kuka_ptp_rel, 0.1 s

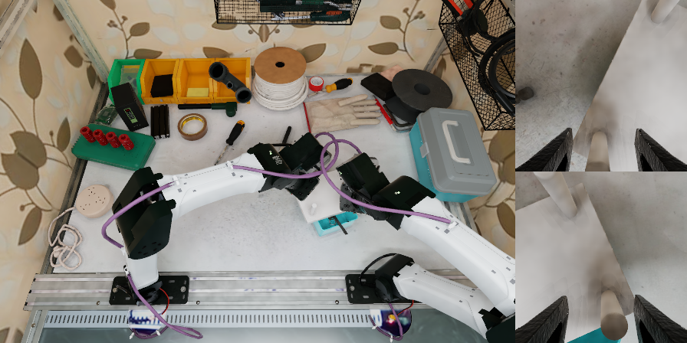R joints 34 56 43 -54 19 36, 208 -229 120, 48 -6 -88, -10 -99 1, 44. L joints -60 110 89 -40 -5 -11, 253 -102 123, 33 -36 -87, -74 -67 0, 43. Camera -114 -4 840, 49 3 -87, 0 -100 -4

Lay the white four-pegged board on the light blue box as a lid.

R: PTP_REL {A1 1.47, A2 -2.17, A3 3.28, A4 -6.51, A5 0.47, A6 1.24}
R: GRIP(44.4)
L: PTP_REL {A1 -0.07, A2 -1.55, A3 0.35, A4 -2.57, A5 0.08, A6 0.03}
L: GRIP(43.7)
